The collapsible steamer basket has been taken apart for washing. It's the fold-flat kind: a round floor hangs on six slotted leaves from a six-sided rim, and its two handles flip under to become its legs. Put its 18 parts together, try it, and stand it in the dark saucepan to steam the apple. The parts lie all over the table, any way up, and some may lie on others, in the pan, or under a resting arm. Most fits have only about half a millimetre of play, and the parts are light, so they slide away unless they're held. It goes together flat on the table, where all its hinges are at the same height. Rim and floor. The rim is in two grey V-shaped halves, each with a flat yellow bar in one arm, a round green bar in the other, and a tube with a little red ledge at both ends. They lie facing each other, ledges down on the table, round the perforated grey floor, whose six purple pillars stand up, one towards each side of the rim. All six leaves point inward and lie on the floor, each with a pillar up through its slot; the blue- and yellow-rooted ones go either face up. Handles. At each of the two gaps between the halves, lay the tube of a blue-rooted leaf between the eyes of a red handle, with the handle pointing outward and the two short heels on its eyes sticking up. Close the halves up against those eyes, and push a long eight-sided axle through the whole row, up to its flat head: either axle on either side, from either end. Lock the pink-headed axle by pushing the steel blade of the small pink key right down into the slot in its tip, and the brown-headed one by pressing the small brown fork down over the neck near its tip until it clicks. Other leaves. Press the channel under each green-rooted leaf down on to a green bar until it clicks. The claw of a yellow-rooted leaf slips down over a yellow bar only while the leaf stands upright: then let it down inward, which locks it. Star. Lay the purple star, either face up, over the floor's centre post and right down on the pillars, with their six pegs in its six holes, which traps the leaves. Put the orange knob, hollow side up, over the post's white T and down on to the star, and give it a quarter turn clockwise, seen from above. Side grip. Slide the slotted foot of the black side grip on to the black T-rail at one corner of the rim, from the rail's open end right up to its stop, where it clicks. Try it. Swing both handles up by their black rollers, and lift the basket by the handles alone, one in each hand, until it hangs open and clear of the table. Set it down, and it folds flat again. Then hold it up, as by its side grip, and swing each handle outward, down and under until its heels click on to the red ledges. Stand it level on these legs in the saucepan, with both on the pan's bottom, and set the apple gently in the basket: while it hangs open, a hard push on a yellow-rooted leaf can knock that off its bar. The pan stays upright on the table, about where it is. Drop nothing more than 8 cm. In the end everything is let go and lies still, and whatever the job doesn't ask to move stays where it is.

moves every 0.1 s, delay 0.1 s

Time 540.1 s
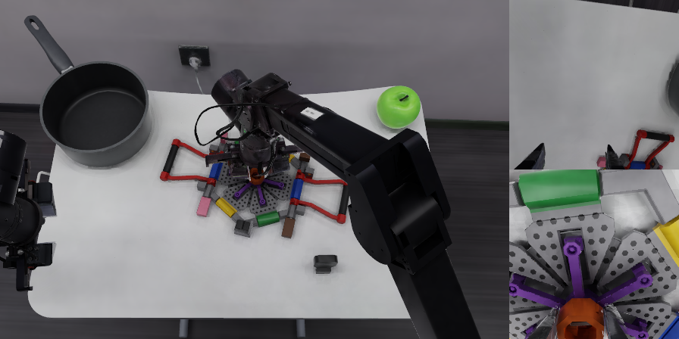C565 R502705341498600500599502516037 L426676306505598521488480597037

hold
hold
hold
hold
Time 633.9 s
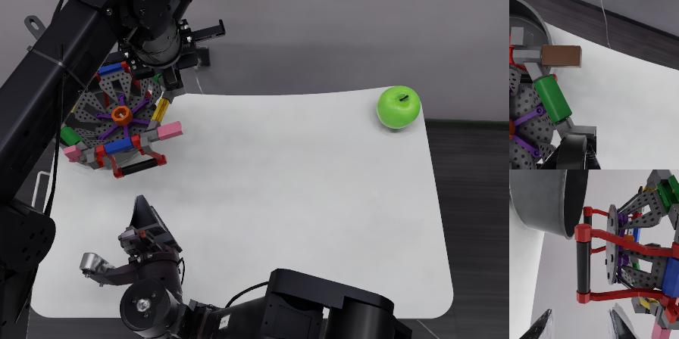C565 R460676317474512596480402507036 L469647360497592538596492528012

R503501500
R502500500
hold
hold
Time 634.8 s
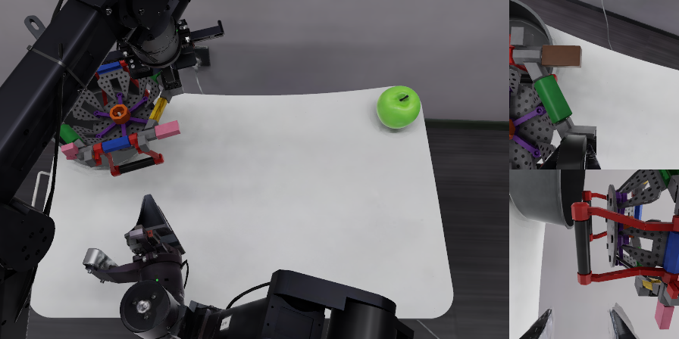C565 R464675318482512598490401510036 L467646362496592539596492527012

R531499504496515514500 L483502517503502506490
R532499506496516514500 L482503518503502507490
R533500507496516514500 L483503520503503506490
R535501508496516513500 L483504521504503506490
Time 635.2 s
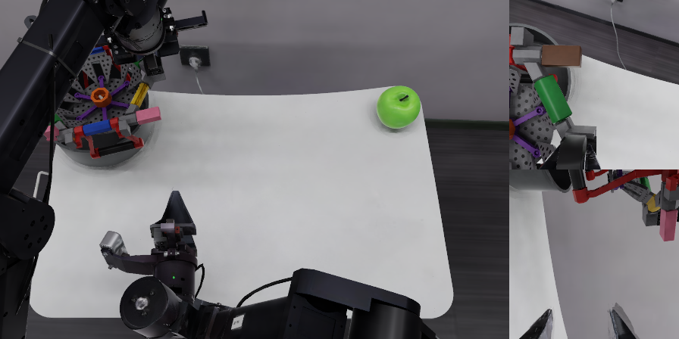C565 R475674319498515599511402515036 L460648369490590542597499525012

R536501509496516513500 L484506520504502506490
R537501509497516513500 L484507520504502506490
R537501511497516514540 L487507517503502506490
R538501512497516514540 L489506514503501505490
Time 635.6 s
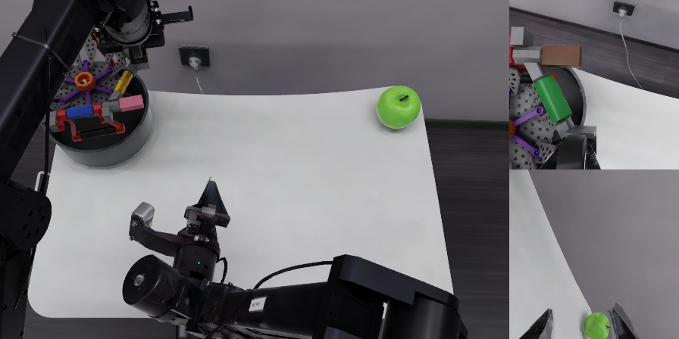C565 R487673323514521597531406516049 L454650375486588545597504522012

R538500513497516513539 L492504510502501504490
R538501513496516513520 L495502508502501502490
R537502513496515514508 L497500505
R537503513496515514500 L499499504
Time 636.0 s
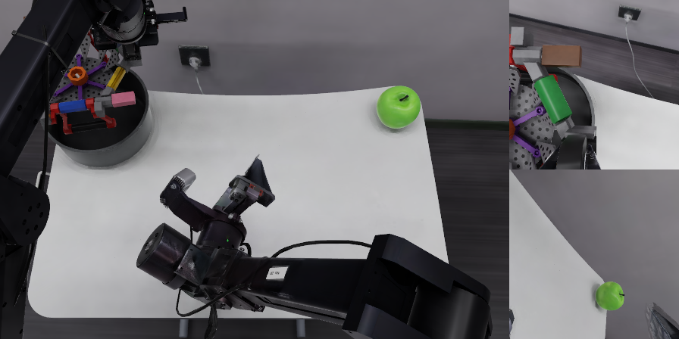C565 R501673329529529591550414511087 L452652377484587546598506521012

R537503515496515514500 L499498502
R537502515496515513500 L499497502
R536502516495515513500 L499498502
R535502516495515513500 L499497502
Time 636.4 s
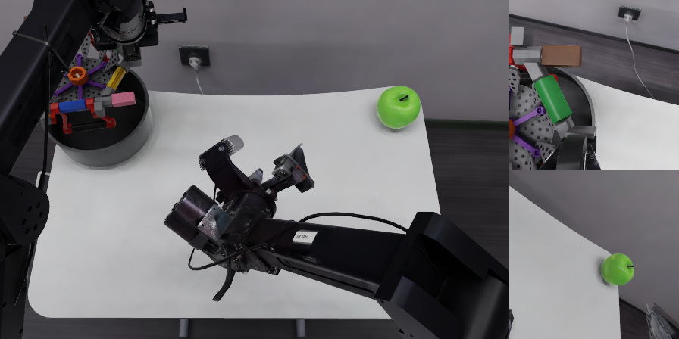C565 R514673336541540582567425503087 L452652377484587546598506521012

R535503516495515513500 L499497502
R535504516496515513500 L499497502
R535504516496515513500 L499497502
R534504516495514514500 L499497502
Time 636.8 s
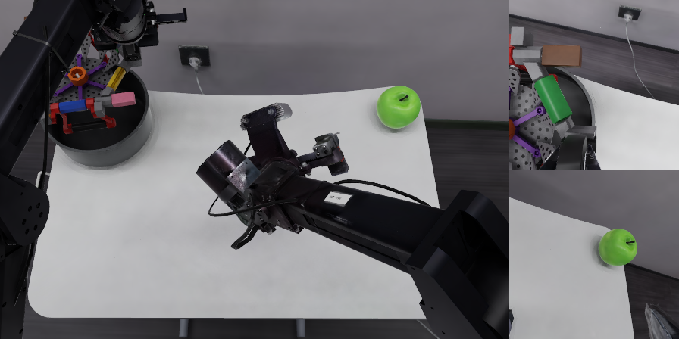C565 R527673343548551571579439491087 L452652377484587546598506521012

R533504516495514514500 L499497502
R532504516495514513500 L499497502
R530505516495514513500 L499497502
R530507516495515513500 L499497502
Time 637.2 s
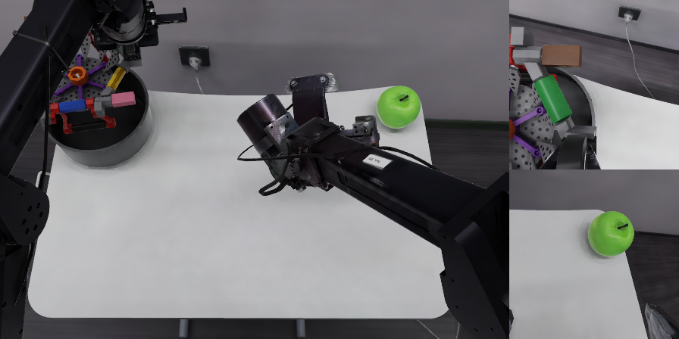C565 R539673351549563560586454477087 L452652377484587546598506521012

R529509515494515513500 L499498502
R529510514494514513500 L499498501
R527510514494514513500
R526510514494514514500
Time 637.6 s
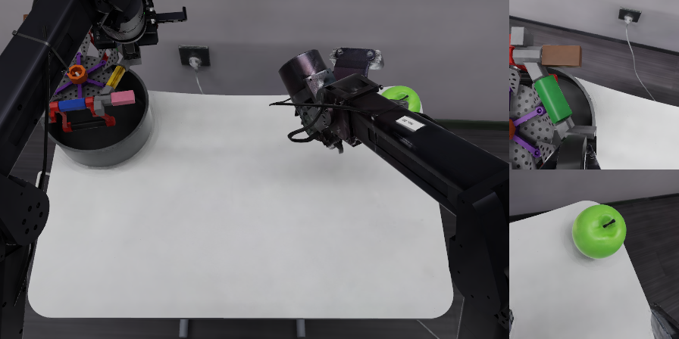C565 R549675359547574547587469462087 L452652378484587547598507521012

R524511513493514514500
R523511512493514514500
R521512510493514514500
R520513510494515514500
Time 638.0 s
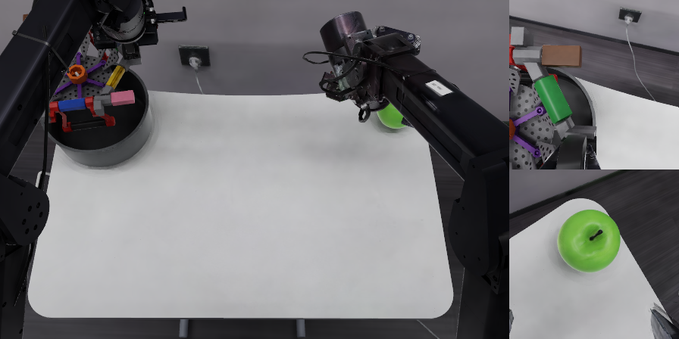C565 R558677366540585535583482447087 L451652378484587547598507521012

R518513509494515514500
R515513508493514513500
R509510502494509509500
R507510500495508508500
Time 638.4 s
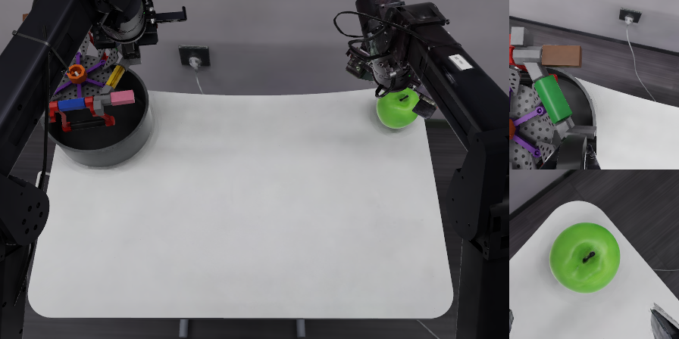C565 R564681372532592524574492433087 L451652378484587547598507521012

R507509501495508508500
R505509503495508509500
R506508499495506506500
R504508497496505505500
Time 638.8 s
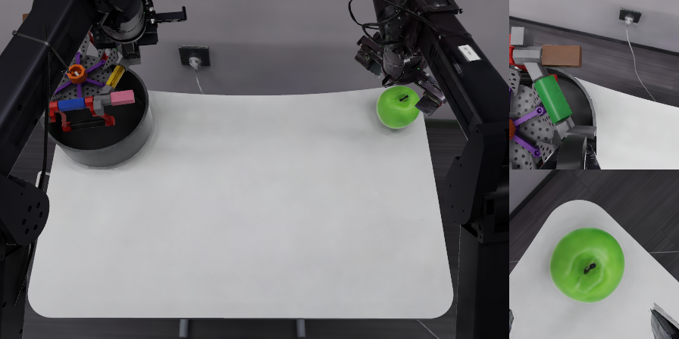C565 R566682374525595519568497426087 L451652378484587547598507521012

R503508498496505506500
R503508500496505507500
R505508500495506506500
R505508499495506506500
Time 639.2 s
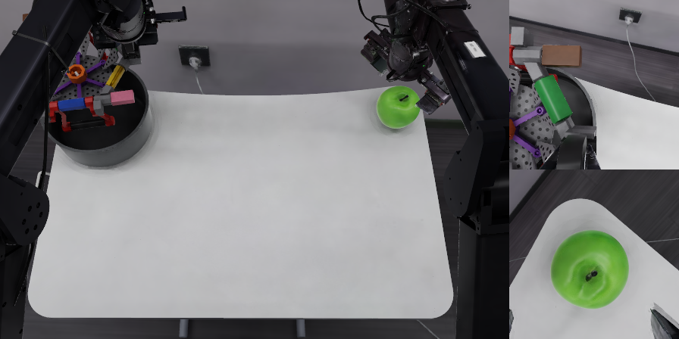C565 R567684377519597517563501422087 L451652378484587547598507521012

R501507496496504504500
R500505494497501502500
R500503495
R500502495
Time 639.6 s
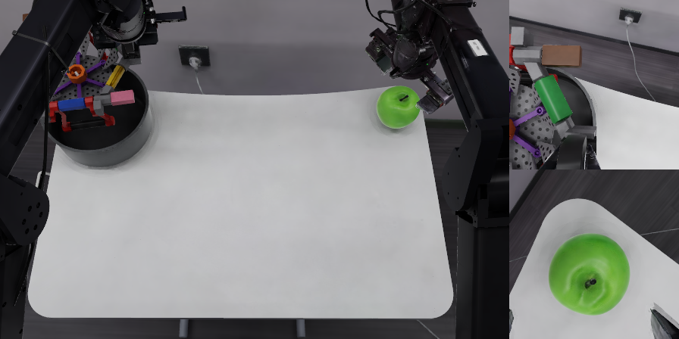C565 R568686376517598514560501420087 L451652378484587547598507521012

R500500496
R500500496
R500500497
R500499497
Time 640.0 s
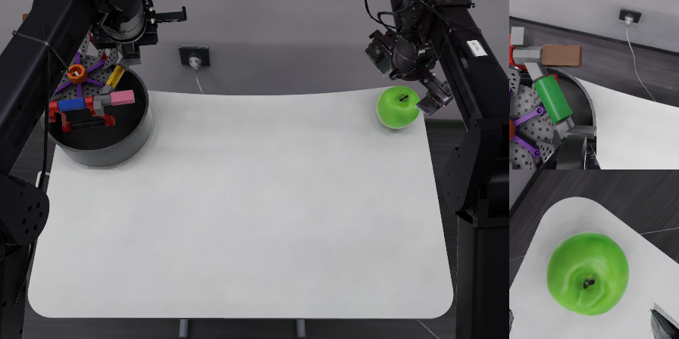C565 R568686376517598514560501420087 L451652378484587547598507521012

R500499496
R500499496
R500500496
R500499497
R500499497
R500499496
R500500496
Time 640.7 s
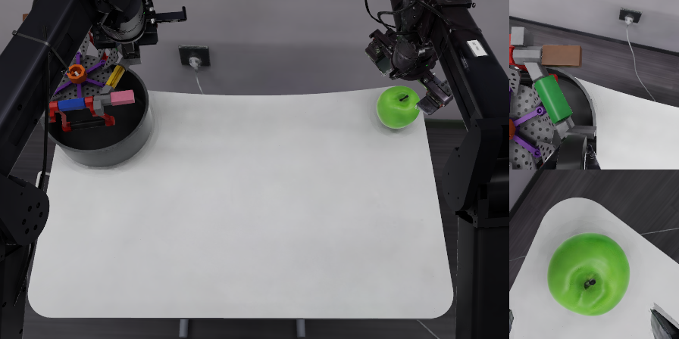C565 R568686376517598514560501420087 L451652378484587547598507521012

R500500496
R500500496
R500499496
R500499496
R500500496
R500500496
R500499496
R500499497
R500499497
R500499496
R500500496
R500500496
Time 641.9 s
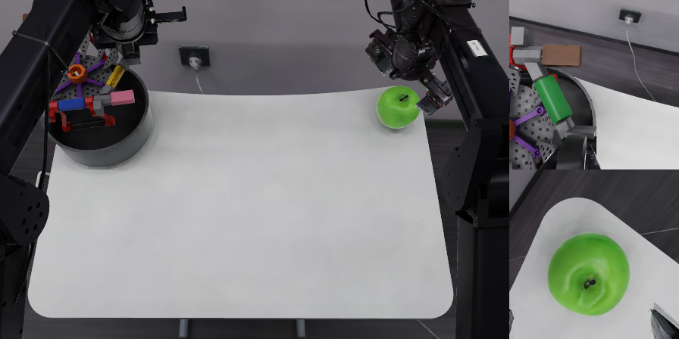C565 R568686376517598514560501420087 L451652378484587547598507521012

R500500496 L502506499
R500500496 L503511499498500500490
R500500496 L504524500
R500500496 L503534500
R500500496 L504536500
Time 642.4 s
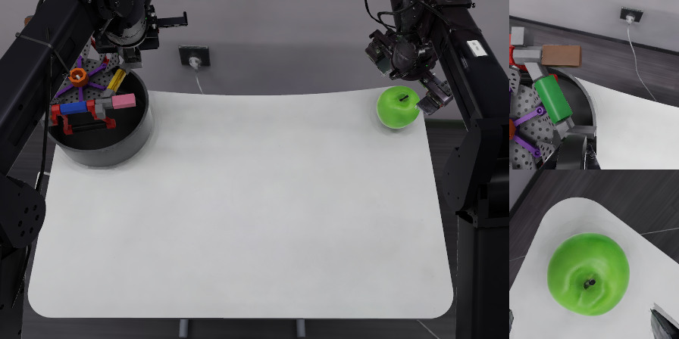C565 R568686376517598514560501420087 L451660377483587545597509521012

R500500496 L504520501
R500499497 L504511502502500498490
R500499498 L503512501
L502515500
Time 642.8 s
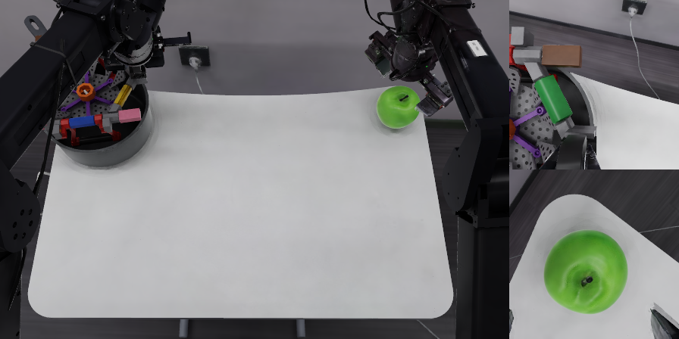C565 R568686375517598513560500420087 L452666378483587546597508521012

L502514499
L502510500
L502509500
L502509499
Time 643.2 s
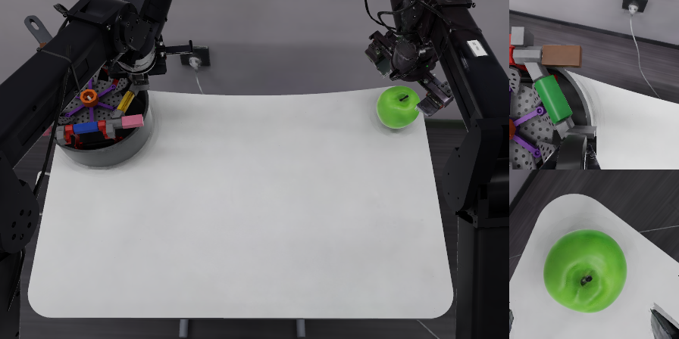C565 R568686376517598513560500420087 L452670378483587546597508521012

L501510499
L501509499
L502505499
L502503499
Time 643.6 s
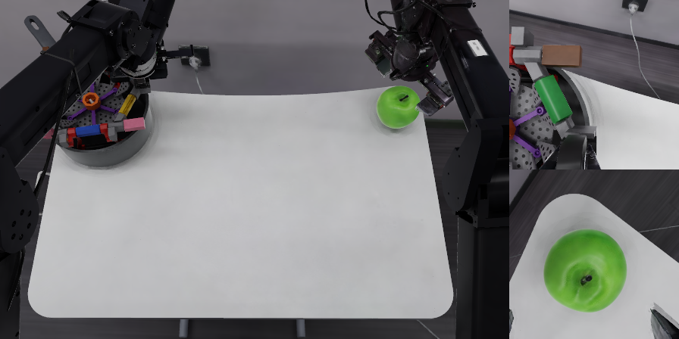C565 R568686376516598513560500420087 L452673378483587546597508521012

L502502499
L501502499
L501502499
L502502499
L502502499
L502502498
L501502499
L502502499
L502502498
L501502498
L501502499
L502503499
L502502499
L502502499
L502502498
L501502498
L501502499
L502502499
L502502498
L501502498
L502502499
L502502499
L501502498
L502505498499500498490
L503508497
L503510497499500497490
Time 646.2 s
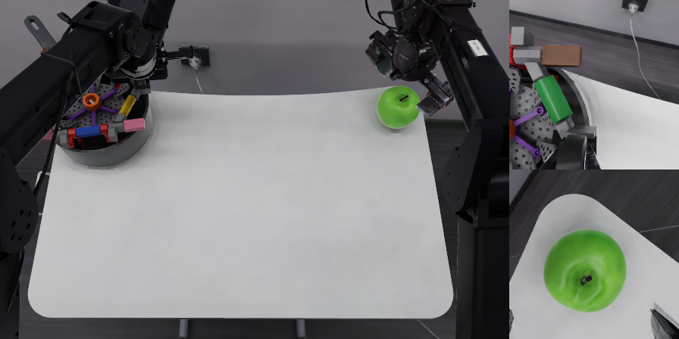C565 R568686376516598513560500420087 L452673377483587546597508521012

L503508497499500497490
L504507498499500497490
L503508499
L503510499
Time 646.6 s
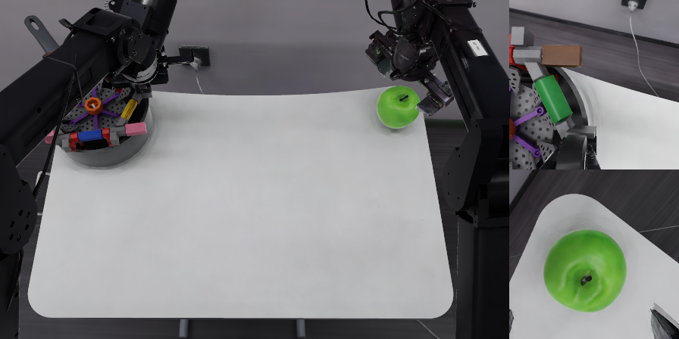C565 R568686376516598513560500420087 L452676377484587546597507521012

L503511498
L503512498
L503511498
L502509499499501496490
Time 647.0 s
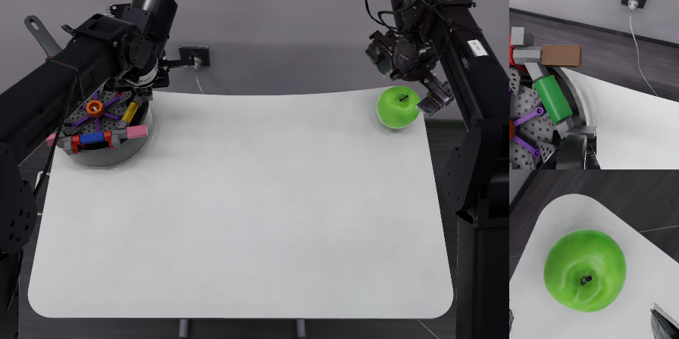C565 R568686376516598513560500420087 L452678377484587546597507521012

L501508499499502495490
L503508499498503493490
L503508499497503493490
L503509497497503494490
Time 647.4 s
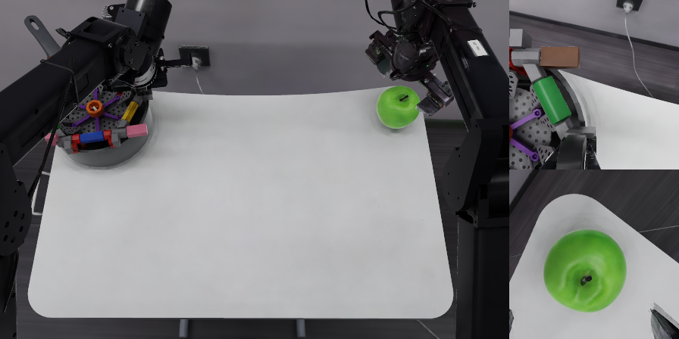C565 R568686376516598513560500420087 L451678378488587548598503520012

L504509495497502495490
L505509495497502496490
L505509495496501496490
L505509495496501497490
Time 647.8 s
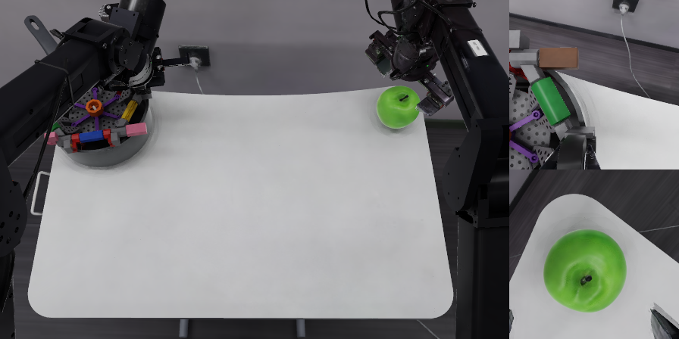C565 R568686376516598513560500420087 L451678378489587549598502519012

L505509495496501497490
L505509495496501497490
L505510495497501496490
L505510496497501496490
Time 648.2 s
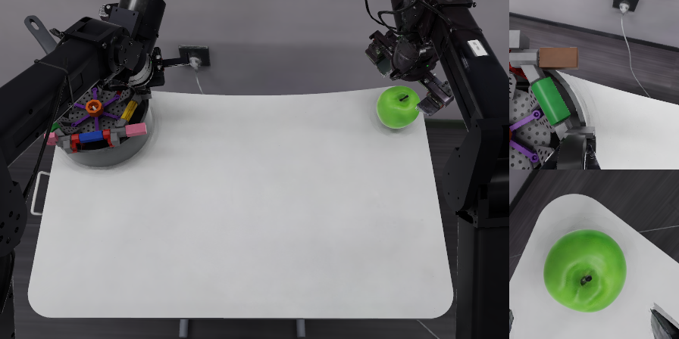C565 R568686376516598513560500420087 L451677378489587549598502519012

L506510496496501497490
L505509495496501497490
L505509495496501497490
L506510496497501496490
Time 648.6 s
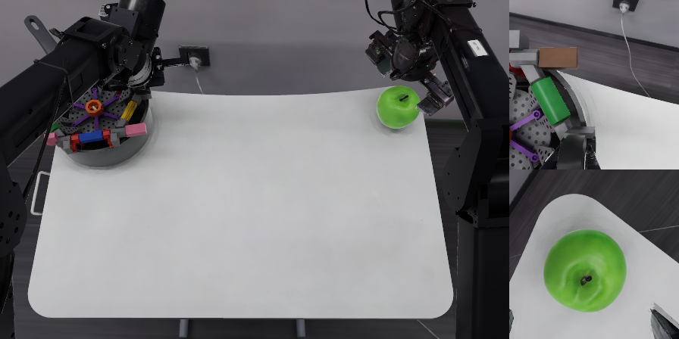C565 R568686376516598513560500420087 L451677378489587548598502519012

L505510496497501496490
L506510496497501496490
L505510496496501497490
L505510496496501497490
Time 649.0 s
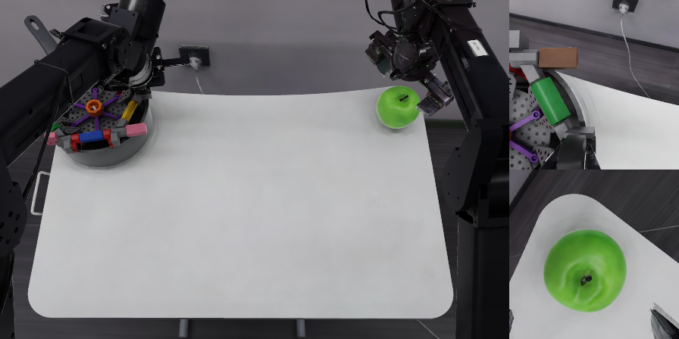C565 R568686376516598513560500420087 L451677378489587549598502519012

L505510495496501497490
L506510496497501497490
L506510496497501496490
L505510496497501497490
L505510496497501497490
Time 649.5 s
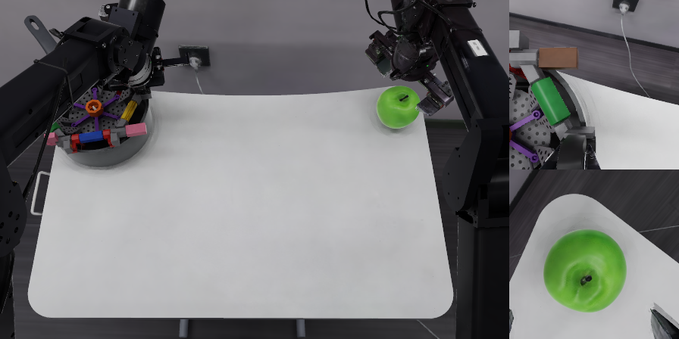C565 R568686376516598513560500420087 L451677378489587549598502519012

L505510496496501497490
L505510496496501497490
L505510495496501497490
L506510496497501496490
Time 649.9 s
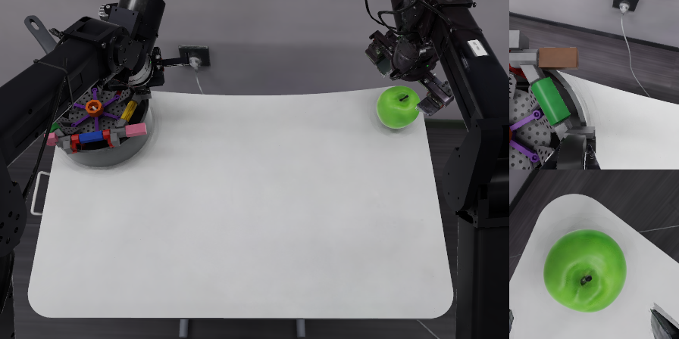C565 R568686376516598513560500420087 L451677378489587548598502519012

L506510496497501496490
L504509497497501497490
L503508498497501497490
L503509498496501497490
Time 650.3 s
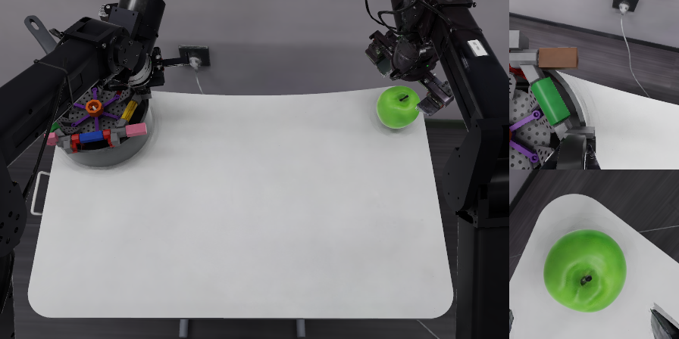C565 R568686376516598513560500420087 L451677378489587549598502519012

L503510498496501497490
L504511498497501497490
L505511497497501497490
L505511497497501497490
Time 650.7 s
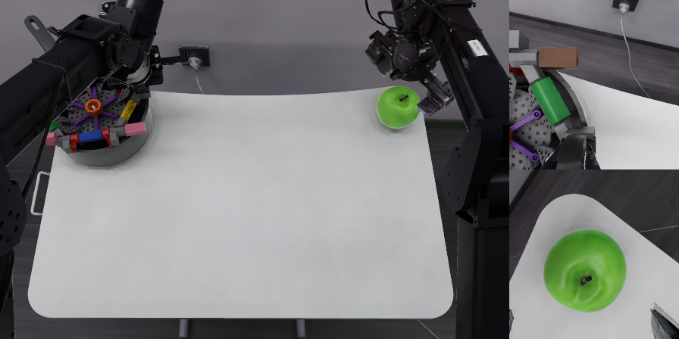C565 R568686376516598513560500420087 L451677378490587548598501519012

L504511497497501497490
L504511497497501497490
L505511497497501497490
L504511497497501497490
L504511497497501497490
L505511497497501497490
L505511497497501497490
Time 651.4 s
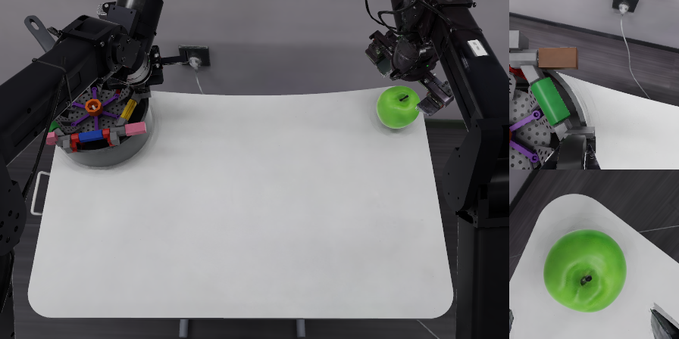C565 R568686376516598513560500420087 L451677378490587549598501519012

L504511496497501497490
L504511496497501497490
L504510496496501497490
L504510496496501497490
L504510496496501497490
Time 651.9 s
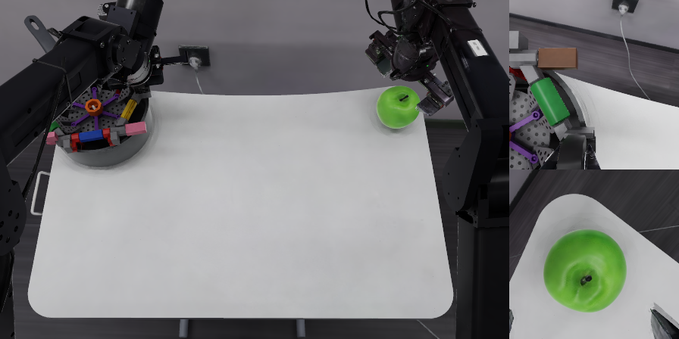C565 R568686376516598513560500420087 L450677378490587549598501519012

L505510496496501497490
L505510496496501497490
L505511496497501497490
L505511497497501497490
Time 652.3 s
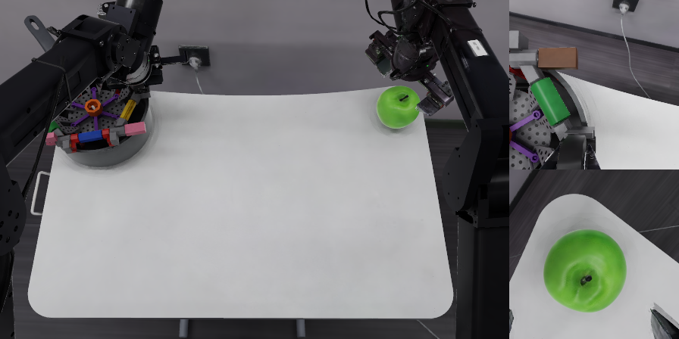C565 R568686376516598513560500420087 L450677378490587548598501519012

L505511497497501497490
L505510496497501497490
L505510496497501497490
L505511496497501497490
L505511496496501497490
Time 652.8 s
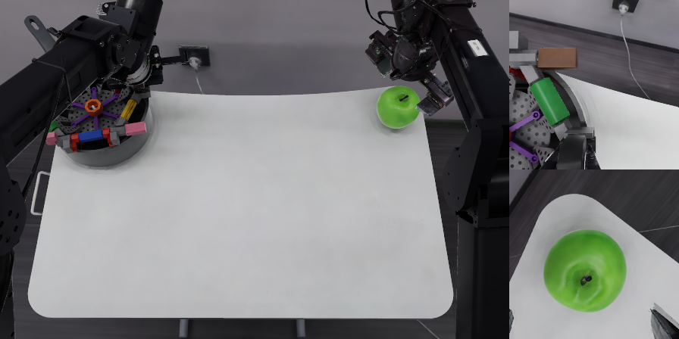C565 R568686376516598513560500420087 L451677379490587549598501519012

L505510496496501497490
L505510495496501497490
L505510496497501497490
L505511496497501497490
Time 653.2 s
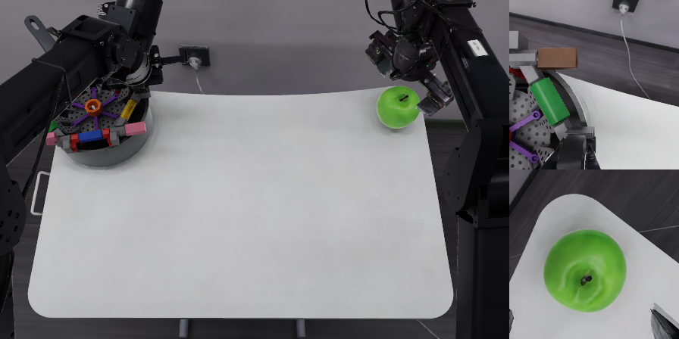C565 R568686376516598513560500420087 L450677378490587549598501519012

R502514501499501500500 L505511496497501497535
R504525502 L505510496496501497535
R505530502500502500500 L505510495496501497526
R504524502 L506512494495502497508
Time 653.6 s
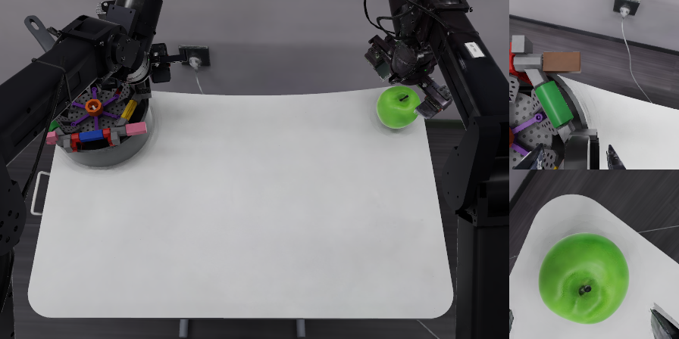C565 R569692375517598511559499420087 L450676379489586550598501520044

R503517505 L506514493495502497500
R502515504 L506514493495502496500
R503515502 L506514493495501496500
R502513501 L507513493495501496500
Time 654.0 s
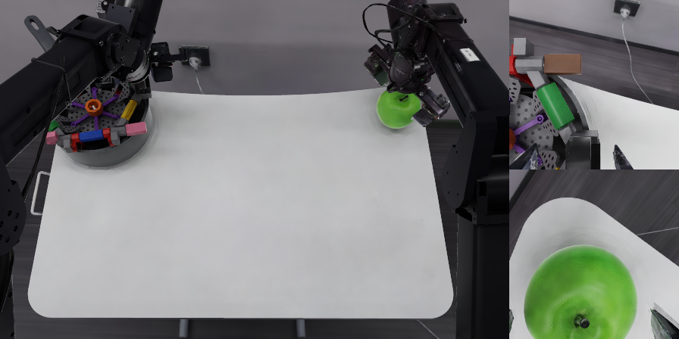C565 R570697377517598512559500419087 L450676379489586550598502519046

R501509501 L507513493495501496500
R501509501 L507513493495501496500
R502510501 L506513493495501496500
R502511500 L506513493495501496500
